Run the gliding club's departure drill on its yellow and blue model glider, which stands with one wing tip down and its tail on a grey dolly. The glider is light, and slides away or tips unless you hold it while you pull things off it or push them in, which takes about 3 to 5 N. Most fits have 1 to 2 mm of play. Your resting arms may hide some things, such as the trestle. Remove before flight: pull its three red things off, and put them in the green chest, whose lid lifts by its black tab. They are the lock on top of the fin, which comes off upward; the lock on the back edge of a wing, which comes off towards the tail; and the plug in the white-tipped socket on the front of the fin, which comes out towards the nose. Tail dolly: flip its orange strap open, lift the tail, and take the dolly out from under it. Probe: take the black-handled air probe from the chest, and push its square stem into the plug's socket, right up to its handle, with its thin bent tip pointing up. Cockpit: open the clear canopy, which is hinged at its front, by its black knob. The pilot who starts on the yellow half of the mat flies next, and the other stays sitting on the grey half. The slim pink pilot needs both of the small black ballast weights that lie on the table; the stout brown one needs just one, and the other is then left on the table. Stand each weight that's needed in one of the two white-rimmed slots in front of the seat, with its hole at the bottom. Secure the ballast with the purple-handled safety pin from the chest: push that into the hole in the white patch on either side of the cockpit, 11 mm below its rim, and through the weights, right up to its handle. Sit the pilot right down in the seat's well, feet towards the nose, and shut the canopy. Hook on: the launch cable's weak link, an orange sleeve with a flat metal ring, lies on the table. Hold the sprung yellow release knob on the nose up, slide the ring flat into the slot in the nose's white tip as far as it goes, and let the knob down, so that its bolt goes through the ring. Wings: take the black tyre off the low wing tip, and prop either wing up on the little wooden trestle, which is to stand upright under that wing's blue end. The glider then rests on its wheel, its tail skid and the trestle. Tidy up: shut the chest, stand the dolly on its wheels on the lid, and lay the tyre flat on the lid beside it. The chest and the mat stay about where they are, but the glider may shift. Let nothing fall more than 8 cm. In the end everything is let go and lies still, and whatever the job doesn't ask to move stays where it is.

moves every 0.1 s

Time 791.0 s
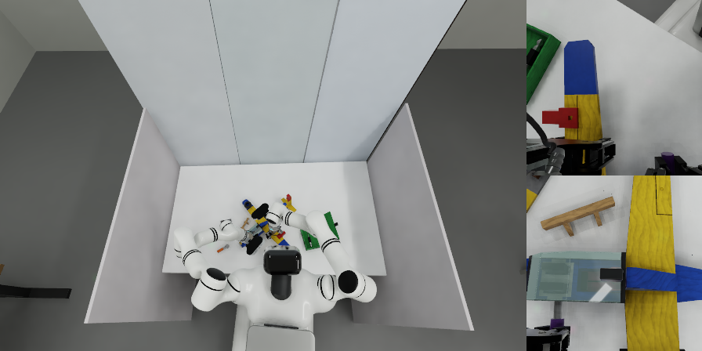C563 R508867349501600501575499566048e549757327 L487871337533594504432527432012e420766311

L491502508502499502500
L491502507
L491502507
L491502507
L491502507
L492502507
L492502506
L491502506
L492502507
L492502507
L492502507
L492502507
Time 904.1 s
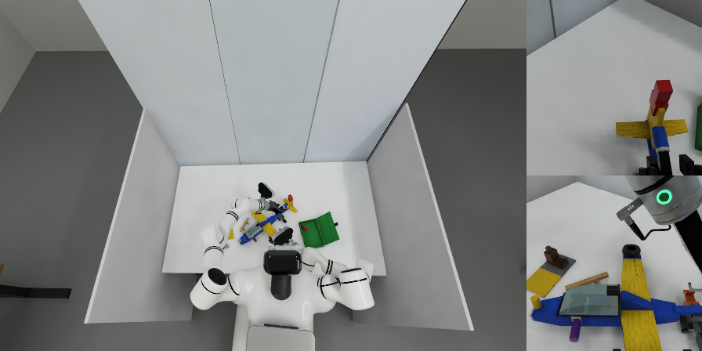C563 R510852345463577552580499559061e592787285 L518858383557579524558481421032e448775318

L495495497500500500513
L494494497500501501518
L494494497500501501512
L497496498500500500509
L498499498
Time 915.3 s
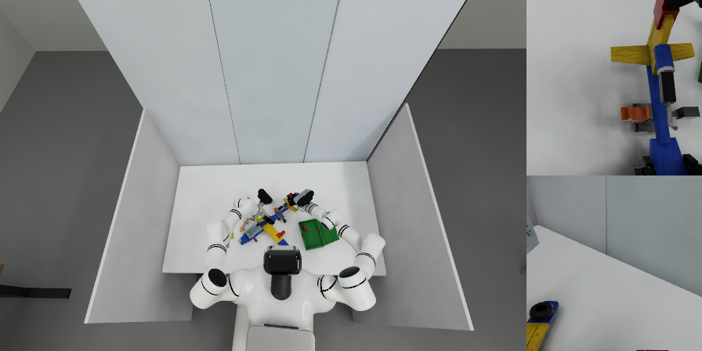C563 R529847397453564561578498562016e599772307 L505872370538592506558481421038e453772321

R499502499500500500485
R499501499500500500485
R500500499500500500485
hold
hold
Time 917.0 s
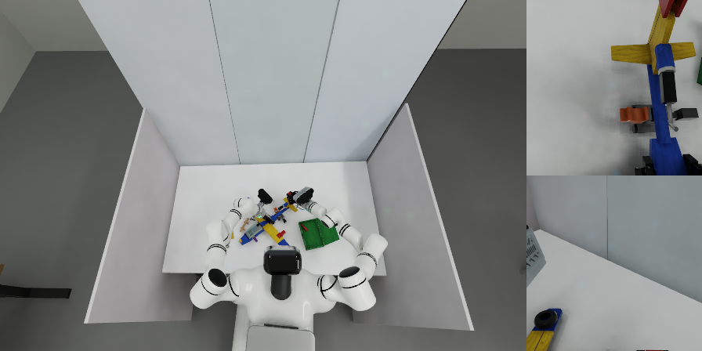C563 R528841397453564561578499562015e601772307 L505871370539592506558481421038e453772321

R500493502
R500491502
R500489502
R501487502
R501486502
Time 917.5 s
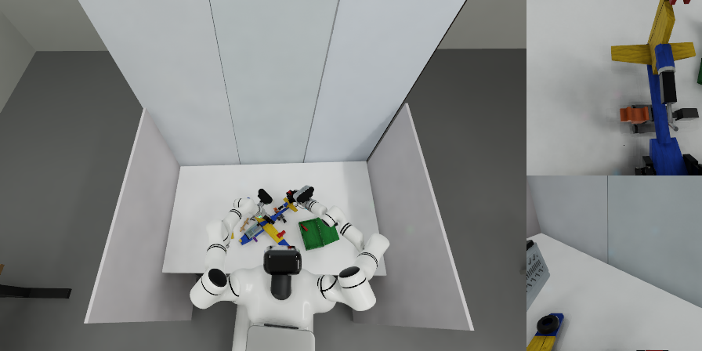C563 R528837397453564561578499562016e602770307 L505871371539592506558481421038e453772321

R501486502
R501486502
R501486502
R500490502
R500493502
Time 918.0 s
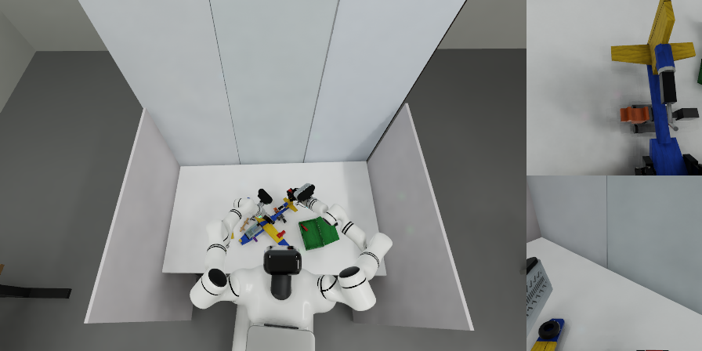C563 R528832397453564561578499562016e604769307 L505871371539592506558481421038e453772321

R500496501
R500496502
R500497501
R500498502
R500498502
R500498502
R499498501
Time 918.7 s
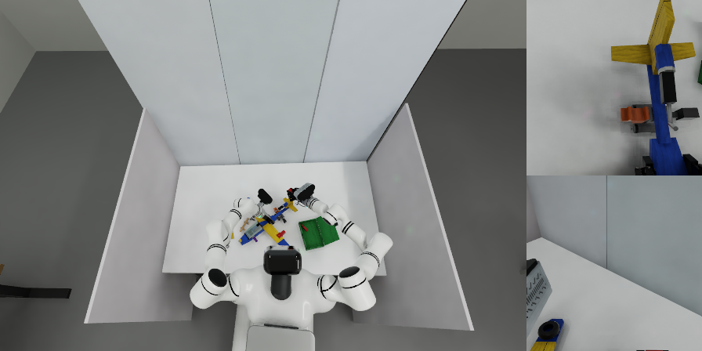C563 R528832398453564561578498562016e604768308 L505871371538592506558481421038e453772321

hold
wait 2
R502505498498501499490e500498502
R509519493492503497490e498498504
R519539483485505494490e495498507
R527553471478508492490e492498509
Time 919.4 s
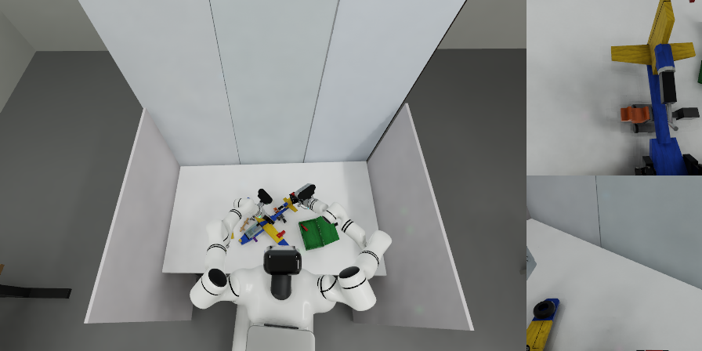C563 R534842393461575553582503557016e602768310 L505871371538592506558481421038e453772321

R532559459474510489490e490499511
R537557449471511488490e487498512
R540551440470511486490e487498513
R541540435470512486490e486497513
R538527434472511486490e486497512
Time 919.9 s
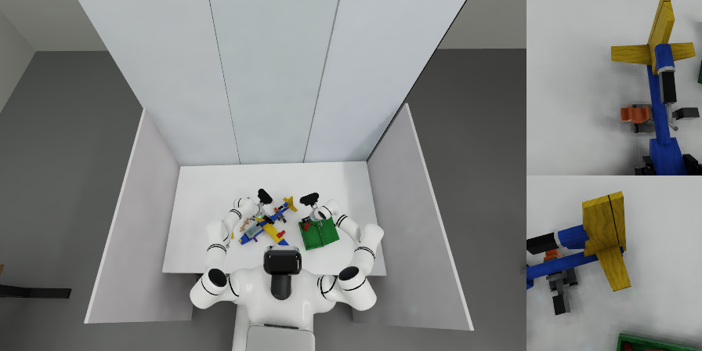C563 R555867365489599512594506535015e597766315 L505871371538592506558481421038e453772321

R534515439475510487490e487497511
R528506447479508489490e488497509
R520501460484506491490e490498507
R511499475490504494490e493499505
R502500489496501498490e496500502
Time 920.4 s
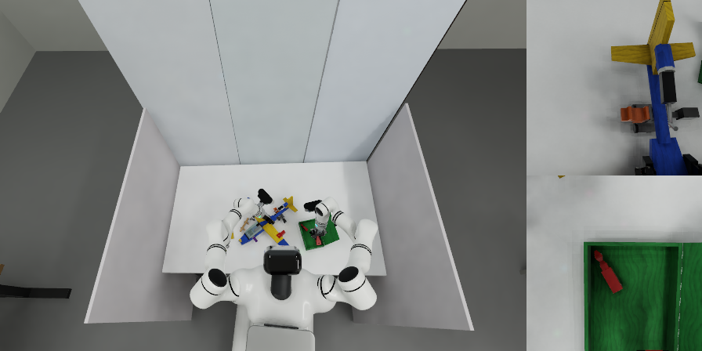C563 R567869345504599484598499522016e593765319 L505871371538592506558481421038e453772321

R499500496
R499501498
R500501498
R499501498
R499501498
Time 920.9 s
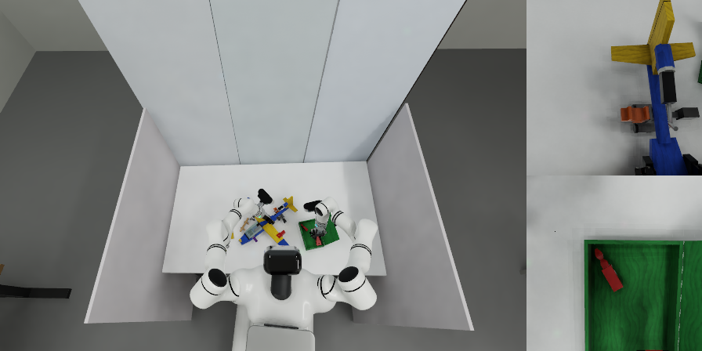C563 R567869344505599484597499522016e593765319 L505871371538592506558481421038e453772321

R499500498
hold
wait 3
R500503500
R500507500
R499510501500501501490
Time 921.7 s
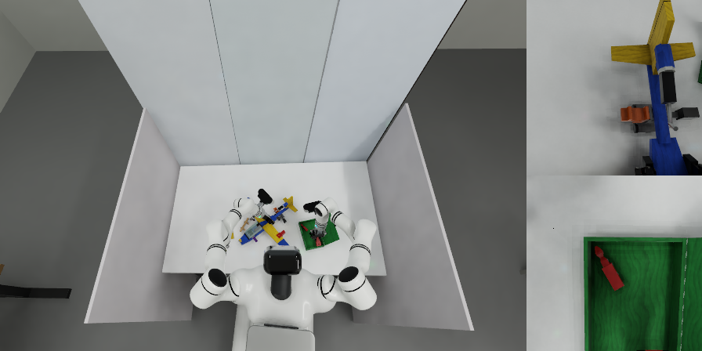C563 R567871344505598483598499522016e592766319 L505871371538592506558481421038e453772321

R498511502
R499511501
R497509500
R498508501
R498509500
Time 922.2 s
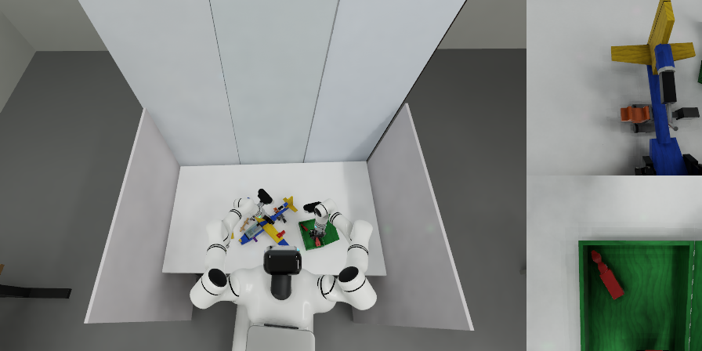C563 R566876345504599483598500521016e589767319 L505871371538592506558481421038e453772321

R498506499
R500503499
R500502500499500500514
R500501500499500500508
R499500500500500500506
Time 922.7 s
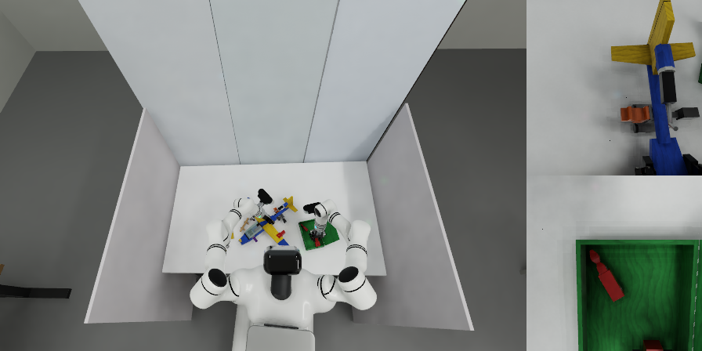C563 R567877344504598483598500521023e588768319 L505871371538592506558481421038e453772321

hold
hold
hold
L500500500500500500518
L500500500500500500518
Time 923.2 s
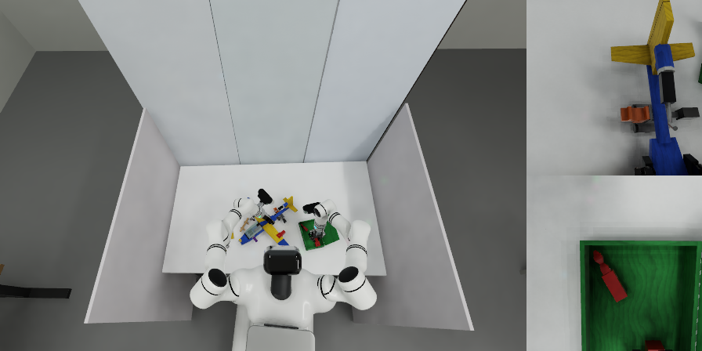C563 R566877344504598483598500522024e588768319 L505872371538592506558481421046e453772321

L500500500500500500516
hold
hold
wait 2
R500498500
R499496500
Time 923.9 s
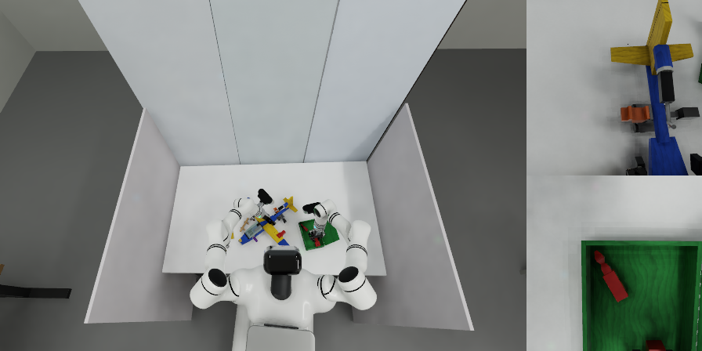C563 R566877344504598483598500522024e588768319 L505872371538592506558481421055e453772321

R500493501 L500498500
R501491502 L499496500
R501490503 L497492500
R500490502 L495490500
R500494502 L496493500
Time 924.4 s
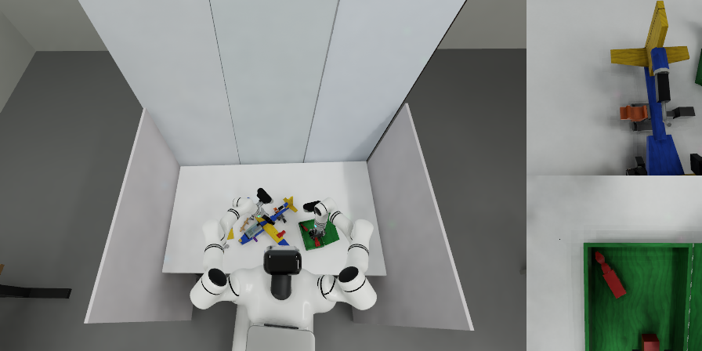C563 R566873345504598483598500522024e590766319 L504869370538592506559481421055e449771321

R500497501 L498496500
L499496499
L499496500
L498497500
L498497500
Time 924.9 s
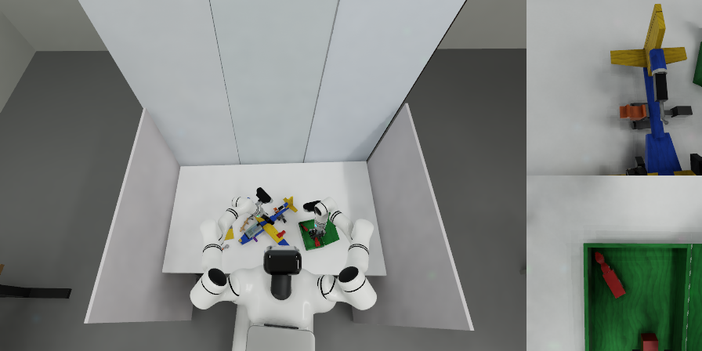C563 R566873345504598483598500522024e590766319 L503867370538592506558481421055e447771321

L499497500e495495502
L500498500e495495503
L501496502
L501497501
L501498501
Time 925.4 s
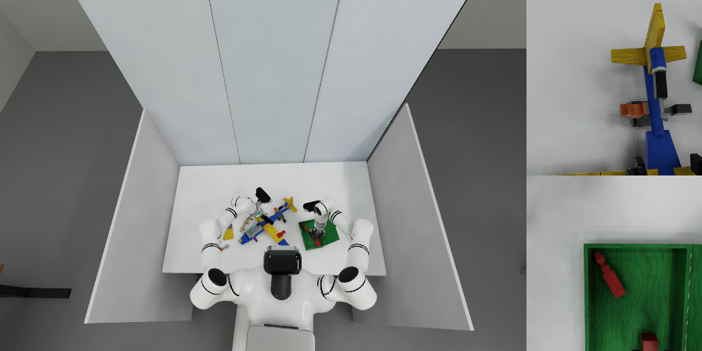C563 R566872345504598483598500522024e590766320 L503867370538592506558481421055e445770322

L502499500
L501499501
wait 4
L498497499500499498500e493501498
L492492498501499495500e479503492
L481486496502498493500e464505484
L471481495503497492500e455506476
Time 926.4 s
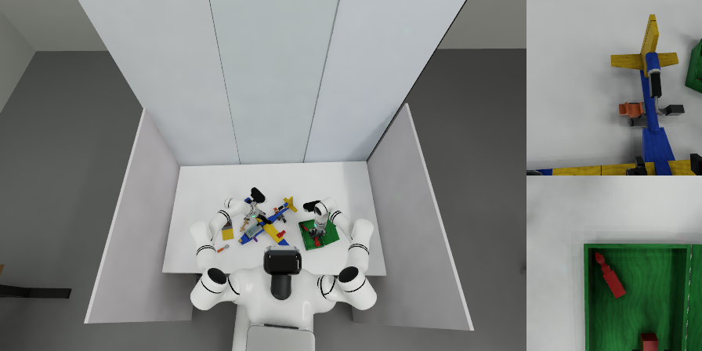C563 R566872345504598483598500522024e590766320 L499861369546589509558478421055e436771318

L466480493504497493500e455504471
L467482492504497495500e462502472
L477488493503499498500e476500480
L489496497e491500492
L498499499
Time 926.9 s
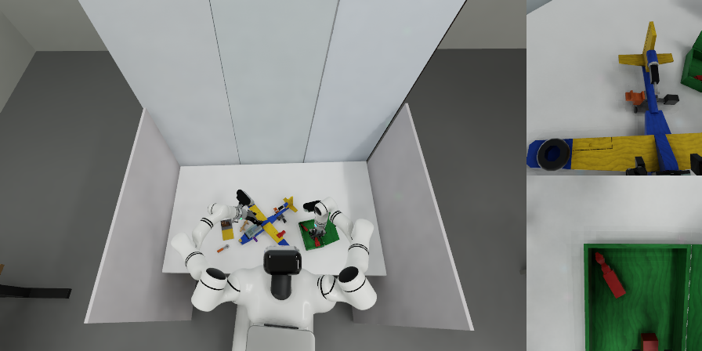C563 R566872345504598483598500522024e590766320 L488855367551585515559479422055e422772308

hold
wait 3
L494502495e496502494
L483505484501499499500e485504480
L470509471e475505463
L464510462502499500500e473504454
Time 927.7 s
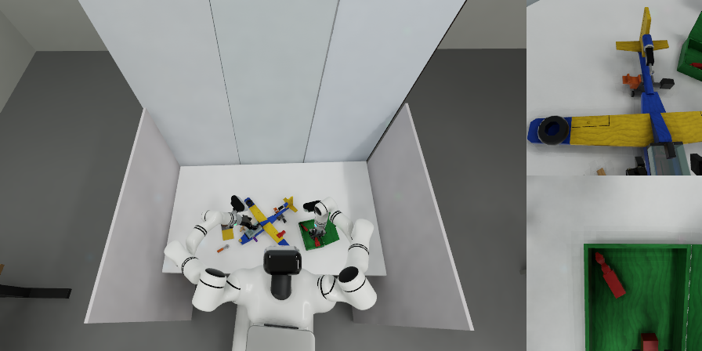C563 R566872345504598483598500522024e590766320 L480857359551584516558480421055e416773299

L469507462e476502454
L480504472501499500500e485500467
L492501489e494499485
L498500499
L500499501
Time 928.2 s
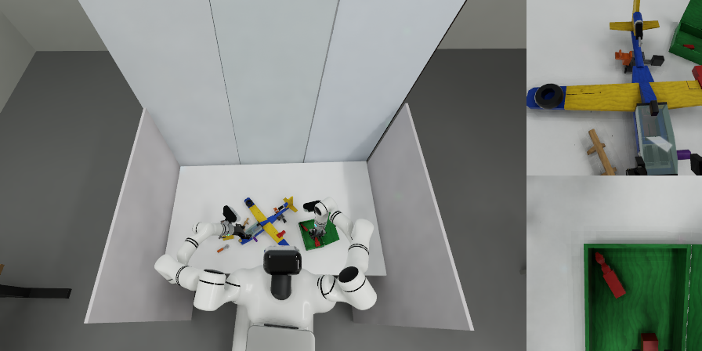C563 R566872345504598483598500522024e590766320 L473858350551584518559481422055e410773288

hold
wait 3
L502502501
L503504502
L506507503
L508509503
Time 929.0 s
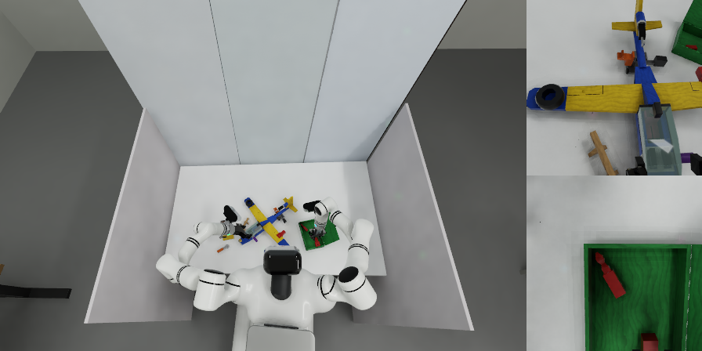C563 R566872345504598483598500522024e590766320 L474860351551584518560481422055e412774289

L509509503
L509509504
L509508504
L509508503
L506505502
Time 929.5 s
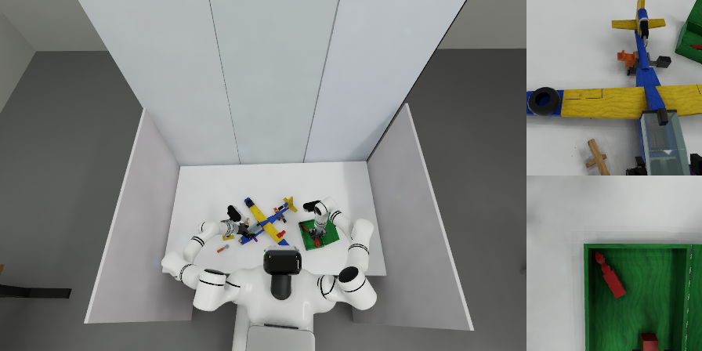C563 R566872345504598483598500522024e590766320 L478864352551584518559481422055e415777291

L505505502
L506506503
L507506502
L506505502
L505505502
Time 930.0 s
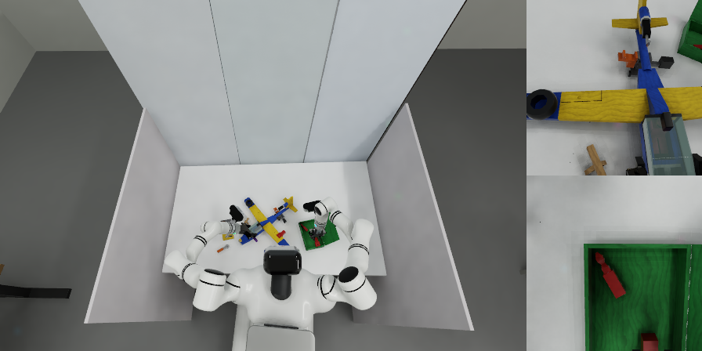C563 R566872345504598483598500522024e590766320 L480867354551584518560481422055e418778292

L505505501
L505504501
L504503501
L503502501
L503503500
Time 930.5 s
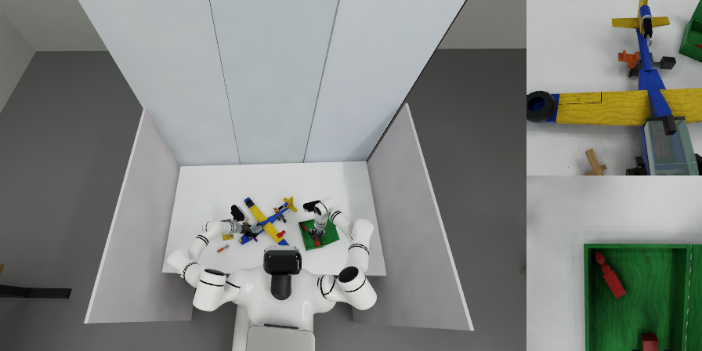C563 R566872345504598483598500522024e590766320 L481868354551584518560481422055e419779293

L504504500
L504504501
L503503501
L503502501
L503502500
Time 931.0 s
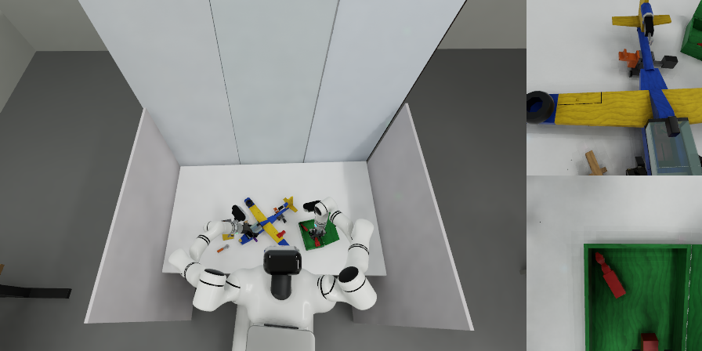C563 R566872345504598483598500522024e590766320 L482869355551584518559481422055e420780294

L504502500
L504503500
L503504501
L503504500
L504503500
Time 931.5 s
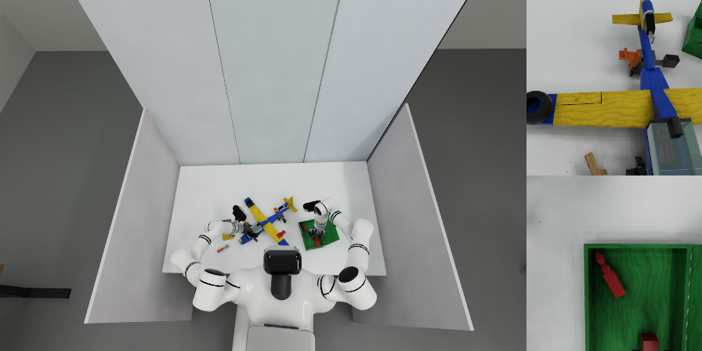C563 R566872345504598483598500522024e590766320 L483871355551584518559481422055e422780294

L504502500
L503501500
L502501500500500500460
L502501500500500500460
L501501500500500501460
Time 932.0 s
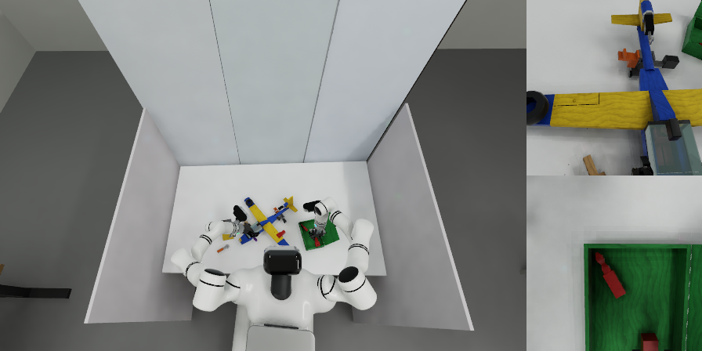C563 R566872345504598483598500522024e590766320 L484871355551584518560481422044e422781295

L501501500500500501460
L501501500500501500460
L500501499
L500501499
hold
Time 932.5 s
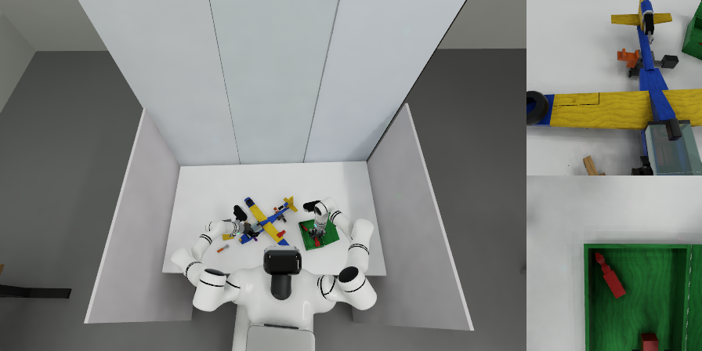C563 R566872345504598483598500522024e590766320 L484871355551584518559481422044e422781295

hold
R499499501e499499501
R495498501500502500500e497499502
R490497502500504499500e494498504
R485496503500506499500e491497506
R479495503501507500500e489496507
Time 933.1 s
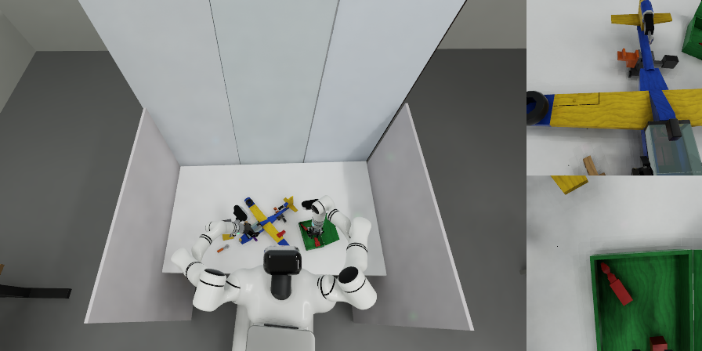C563 R562871347504599483599499513024e587765322 L484871355551584518559481422044e422781295

R476494503501508499500e487495508
R472493504501509499500e482495509
R469491504501510499500e480494510
R469490502501511498500e478492510
R468490502501512497500e476491510
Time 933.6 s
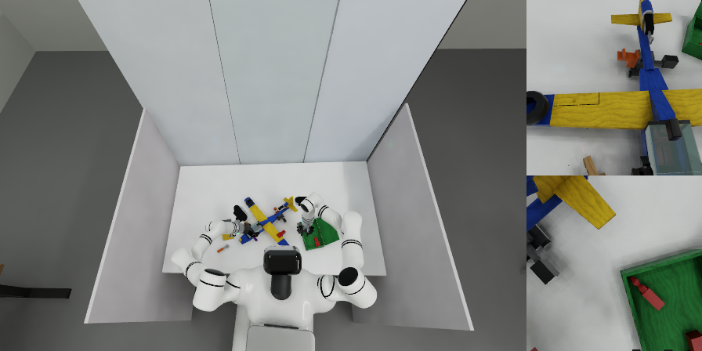C563 R548866349503599485599495491024e579761326 L484871355551584518559481422044e422781295

R466489501501513497500e474491509
R467488500502514497500e475490508
R468488499502514497500e475489507
R469488499503513496500e473489506
R470488498503513496500e472489505
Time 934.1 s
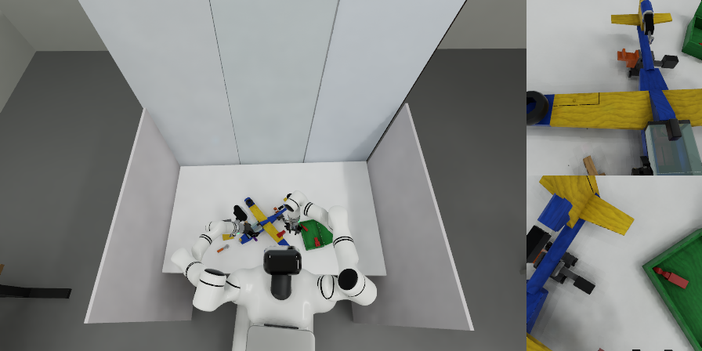C563 R532860349506599488592490463024e566756330 L484871355551584518559481422044e422781295

R472488496503513496500e473488503
R476489496504514495500e474489502
R477489496504513495500e474489500
R479490496504513496500e476489499
R481491496505512496500e478490499
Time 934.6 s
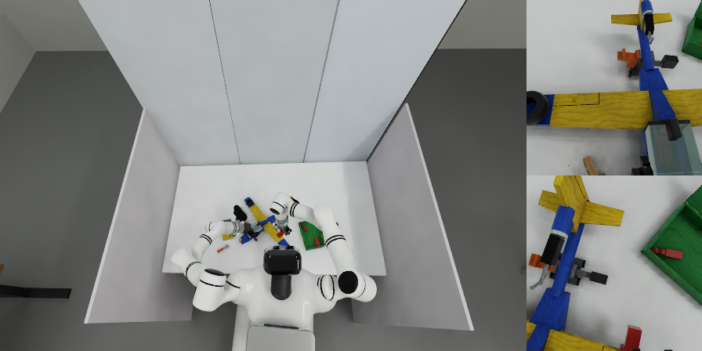C563 R521854348511599493577487437024e554750331 L484871355551584518559481422044e422781295

R483491496505511497500e480491498
R485492496504510497500e482492497
R489494497504508497500e483493497
R491495497504507497500e486494497
R492496497503506498500e489496497
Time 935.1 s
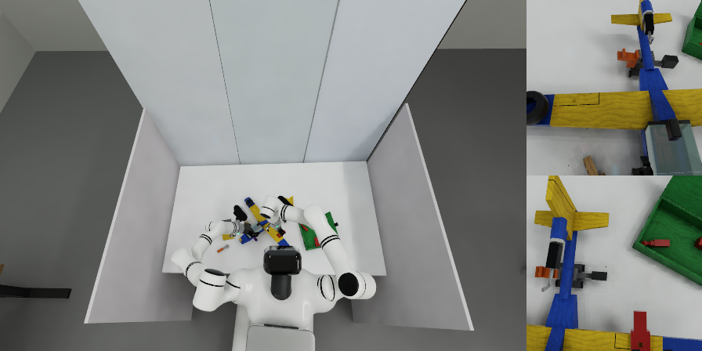C563 R515851347515599498563489423024e546746330 L484871355551584518559481422044e422781295

R494497497502504499500e492497498
R498499498e495498499
Re497499499
hold
hold
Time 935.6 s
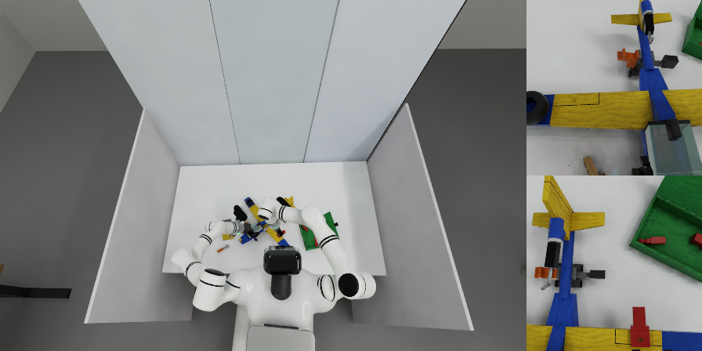C563 R514850346516599499561489422024e544745329 L484871355551584518559481422044e422781295

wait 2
R501503501
R502505502
R504508502
R506511501
R507512502
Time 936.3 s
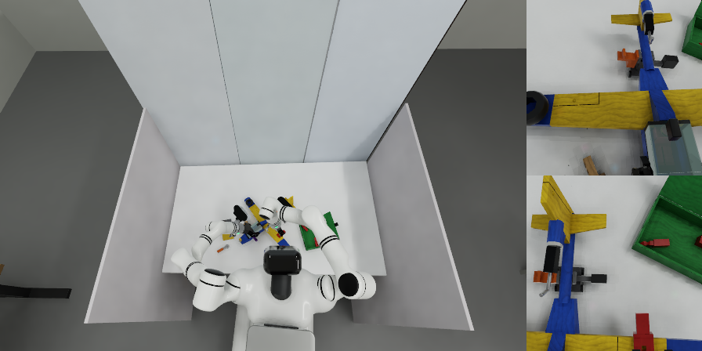C563 R516853348516599499562489422024e545747329 L484871355551584518559481422044e422781295

R506513502
R506512502499501500505
R506512501499501500505
R504508500
R503507499
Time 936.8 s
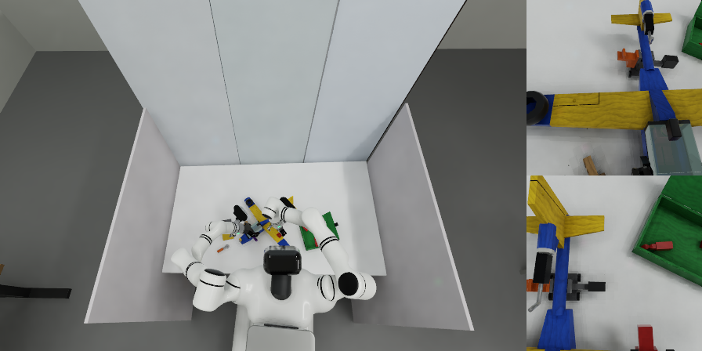C563 R518858349516599498561489421027e545750328 L484871355551584518559481422044e422781295

R504508501
R504509501
R503508500
R503507500
R504507500e504508498
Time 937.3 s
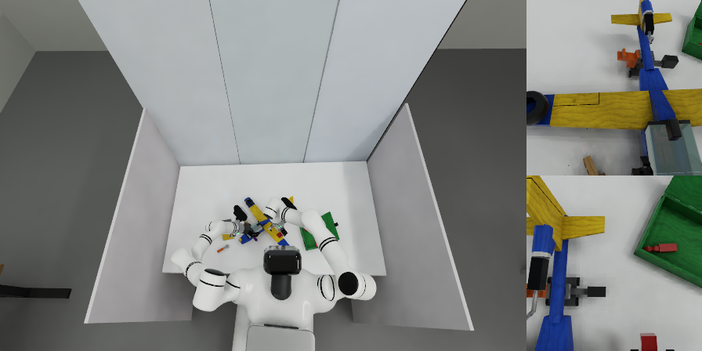C563 R520861350516599499561489421027e545752327 L484871355551584518559481422044e422781295

R504506500e504508498
R503505498
R502504498500500500505
R501505498500500500505
R502505500
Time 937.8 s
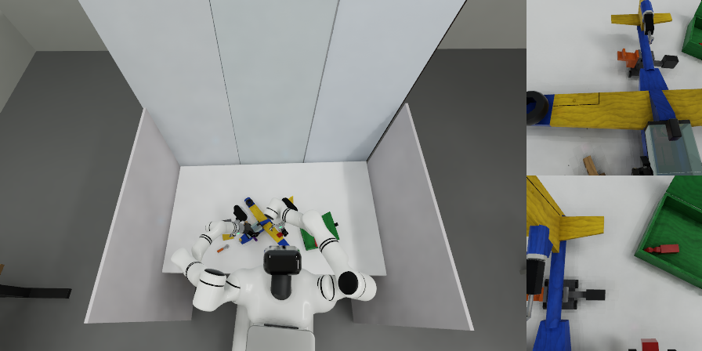C563 R521863351516599499561489421031e546755327 L484871355551584518559481422044e422781295

R502504500
R502504499
R502505499
R502504499
R501504498
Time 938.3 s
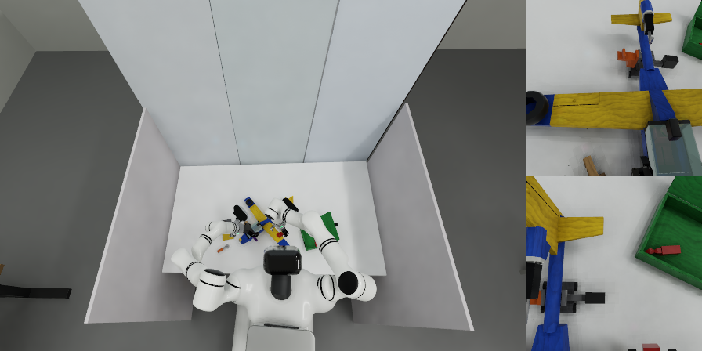C563 R521864351516599499561489421031e545756326 L484871355551584518559481422044e422781295

R501504499
R501505499
R501505499
R501505498
R501504498
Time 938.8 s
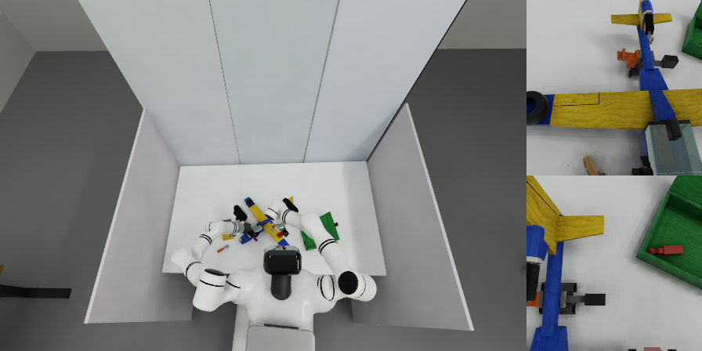C563 R521866351516599499561489421031e545757325 L484871355551584518559481422044e422781295

R501504498
R501503498
R501502498499500500468
R501502499499500500468
R500502498500500500480
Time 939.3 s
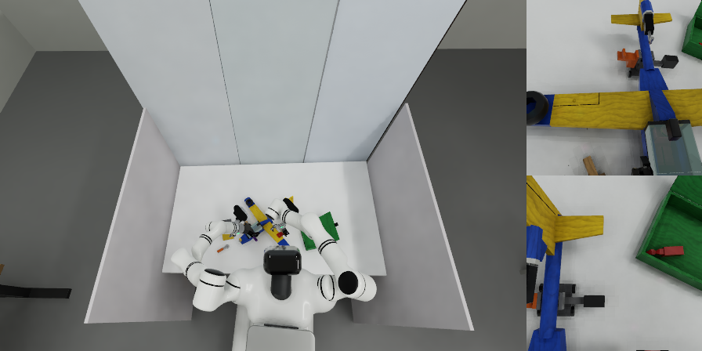C563 R522866351516599499561489421016e544757325 L484871355551584518559481422044e422781295

R499501498500500500485
R499501498499500501485
R499501498499500501485
R499501498
R499501498
R500501498
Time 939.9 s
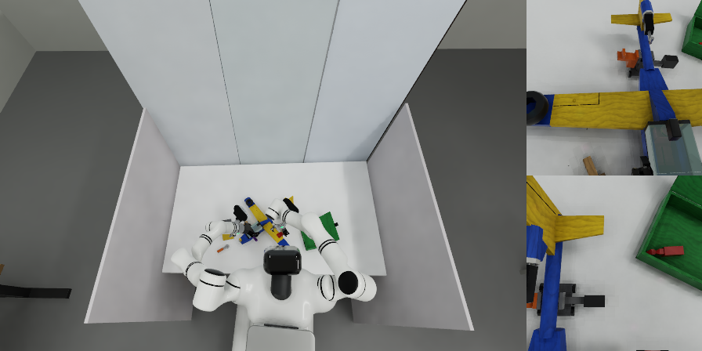C563 R522866351515599498561489421016e545757325 L484871355551584518559481422044e422781295

hold
hold
hold
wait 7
R500501500
R502501501
